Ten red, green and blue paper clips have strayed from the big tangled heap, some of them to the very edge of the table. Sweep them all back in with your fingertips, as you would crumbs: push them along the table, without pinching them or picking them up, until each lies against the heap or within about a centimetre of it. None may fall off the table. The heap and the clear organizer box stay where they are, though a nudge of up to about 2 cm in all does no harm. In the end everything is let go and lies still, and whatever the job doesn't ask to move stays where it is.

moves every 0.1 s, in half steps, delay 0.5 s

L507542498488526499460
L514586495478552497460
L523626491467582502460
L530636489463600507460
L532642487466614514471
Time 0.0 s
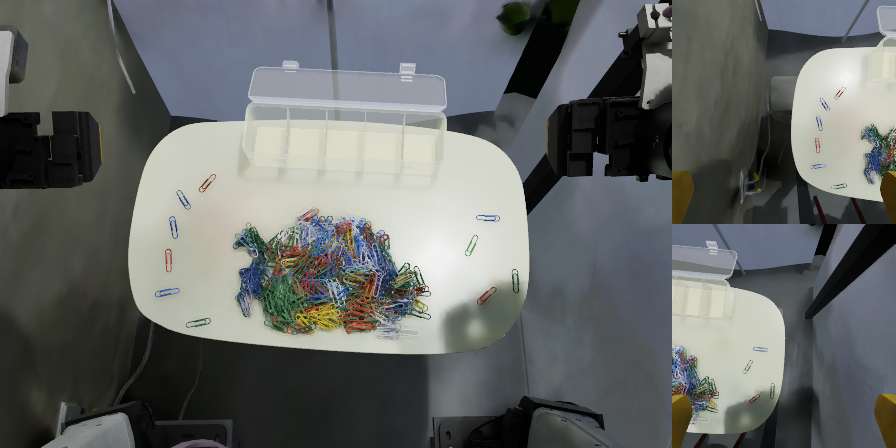C572 R567640317500587550600497505094 L430644316498588548600502501094

L530646487469622519491
L529650484471626524500
L521652481472628530500
L512648478477624536500
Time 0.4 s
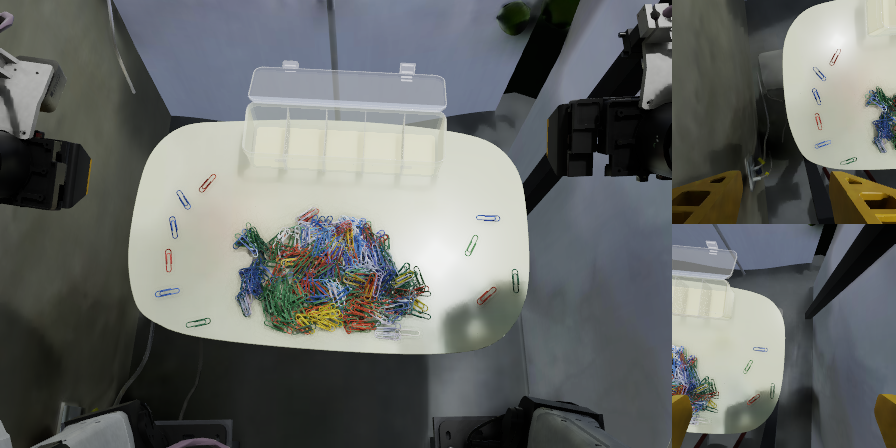C572 R567640317500587550600497505094 L431658313507594532598500478033

L505642479480618540500
L496622483488606540500
L491604487492594541500
L488560491495562530500
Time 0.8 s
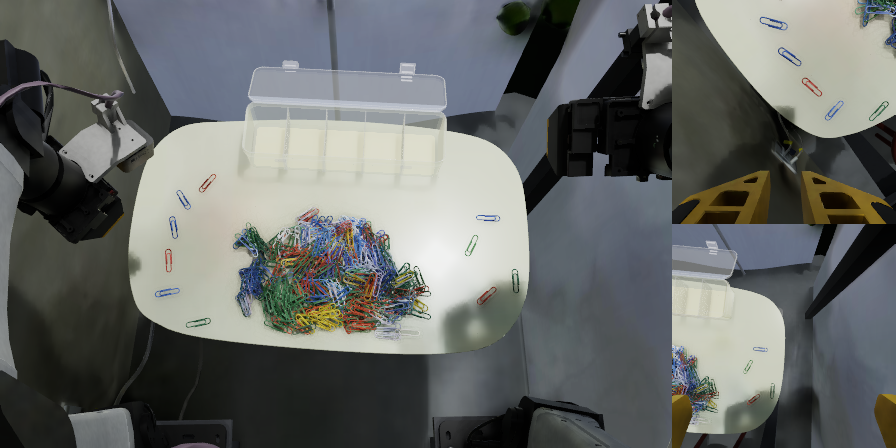C572 R567640317500587550600497505094 L435683311511599507569498428014

L490526489494536517500
L491506496496518507500
L496504501499510504500
L500504500500506502500
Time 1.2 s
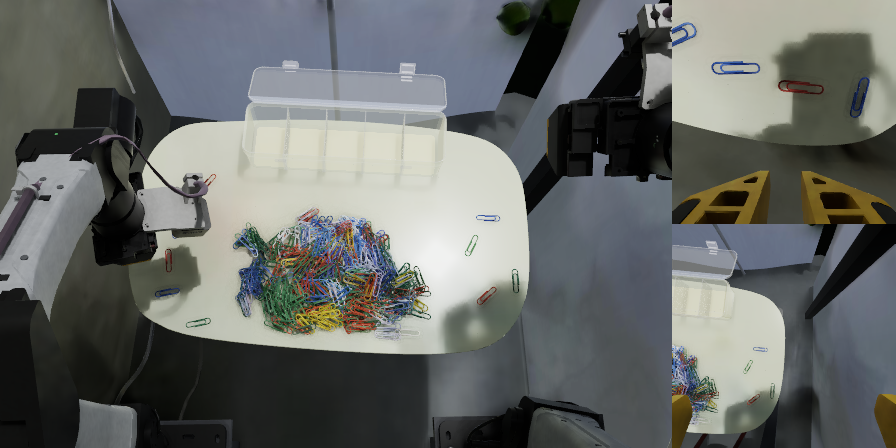C572 R567640317500587550600497505094 L437706310493600499518500402014

L502504500
L502504499
L502504499
hold
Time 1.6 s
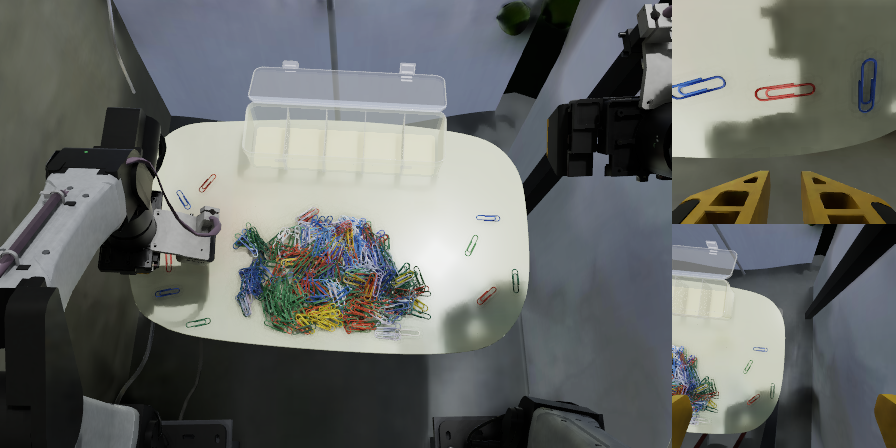C572 R567640317500587550600497505094 L435711309484599498499498400014

hold
hold
hold
hold
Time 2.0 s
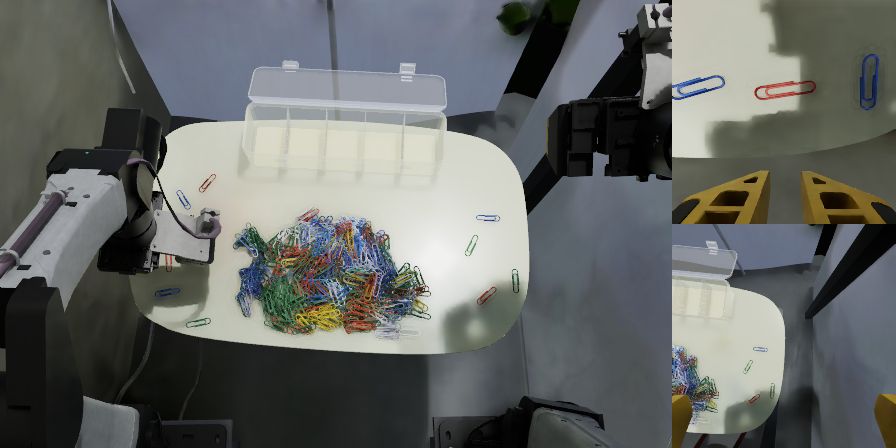C572 R567640317500587550600497505094 L435711309483599499497498400014

L506520501
L510540502498498500500
L511544497
L512536495496496499500
L513526489497494497500
L514524483495494495500
L513518482493494494500
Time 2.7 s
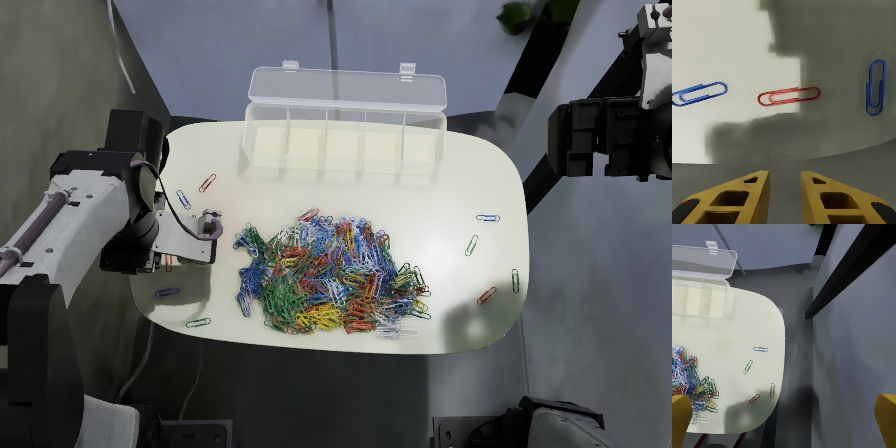C572 R567640317500587550600497505094 L436713310483599500496499400014

L511520480493494494500
L511520480494494492500
L511518480494494492500
L511518480492496492500
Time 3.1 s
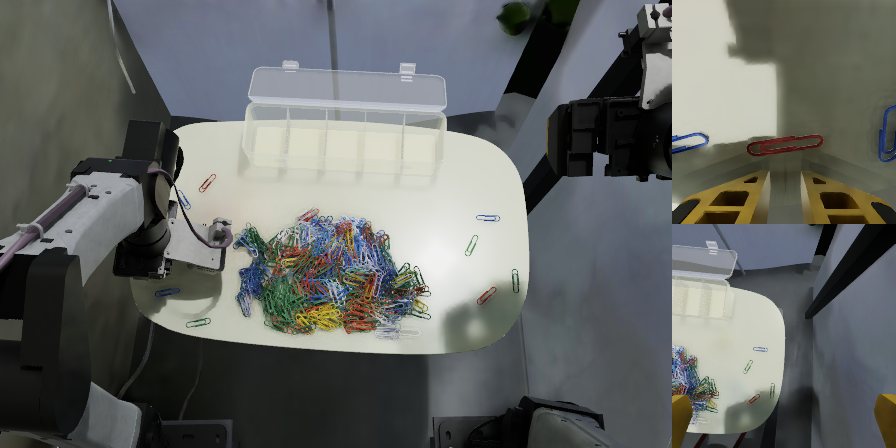C572 R567640317500587550600497505094 L437719309483599497495497400014

L511518480492496492500
L511518482492496492500
L511518480492496492500
L511518480492496492500
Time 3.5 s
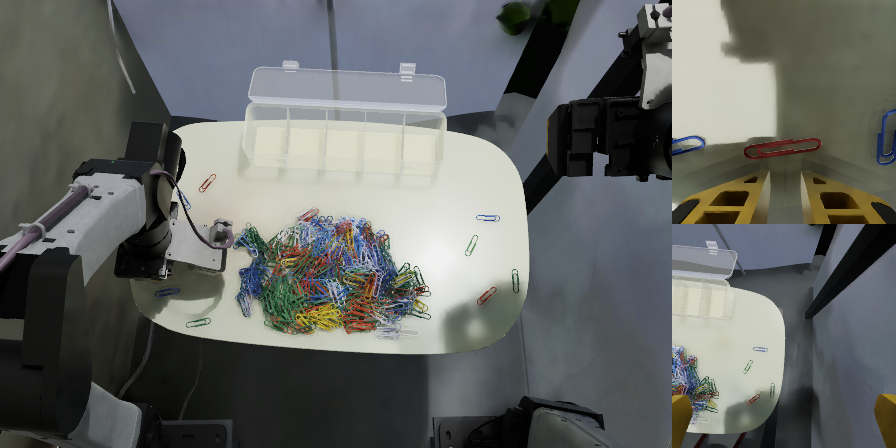C572 R567640317500587550600497505094 L437719309482598498496497400014

L511518480492496492500
L523510491497494489500
L534500504499492487500
L543502502499496487500
L549504504497500487500
L553502501499512487500
L556502499499522487500
L559500496501522488500
L558500491501520488500
L559500488501510488500
L560500484501502488500
